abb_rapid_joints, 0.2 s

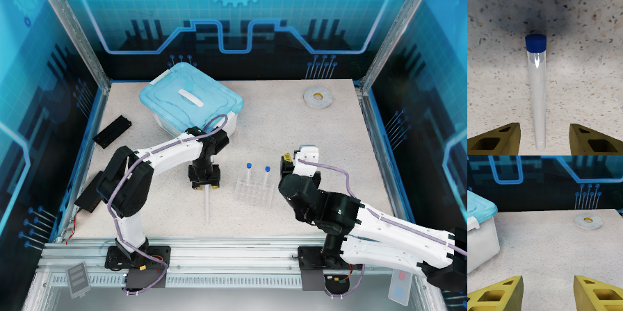R joints 65 46 41 -29 62 30, 223 -171 269, 97 -1 -25, 0 -100 1, 34. L joints -39 106 74 -64 8 -43, 223 93 60, -16 -4 -99, 7 -100 3, 33. Camera -169 0 953, 50 0 -87, 0 -100 0
T_ROB_R: MoveAbsJ [65.5,46.2,41.5,-28.5,62.3,29.7], vmax, fine, tool0;
T_ROB_R: g_MoveTo 33.5;
T_ROB_L: MoveAbsJ [-39.4,105.7,73.5,-63.6,7.9,-42.8], vmax, fine, tool0;
T_ROB_L: g_MoveTo 32.6;

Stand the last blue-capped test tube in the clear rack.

T_ROB_R: g_MoveTo 34.0;
T_ROB_L: MoveAbsJ [-38.7,107.6,74.3,-65.7,8.7,-42.1], vmax, fine, tool0;
T_ROB_L: g_MoveTo 34.0;
